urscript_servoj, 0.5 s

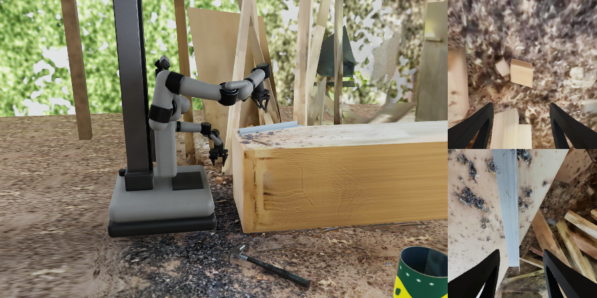R joints -75 7 -44 -75 -24 -57 -96, 480 102 530, 24 8 -97, -30 96 0, 43. L joints 36 53 27 -123 -44 -24 -82, 287 361 120, 0 0 -100, -92 39 0, 56. Camera 10 -1809 1018, 13 93 -34, 99 -14 0
servoj([-1.3015, 0.1230, -0.7645, -1.3100, -0.4250, -1.0029, -1.6668]) # right
rq_move(133) # right
servoj([0.6338, 0.9186, 0.4754, -2.1511, -0.7652, -0.4238, -1.4359]) # left
rq_move(95) # left

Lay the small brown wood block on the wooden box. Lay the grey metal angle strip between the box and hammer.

servoj([-1.2440, 0.1384, -0.7776, -1.3508, -0.4952, -0.9896, -1.6298]) # right
rq_move(134) # right
servoj([0.5887, 0.9164, 0.3850, -2.0588, -0.8300, -0.4300, -1.3513]) # left
rq_move(96) # left
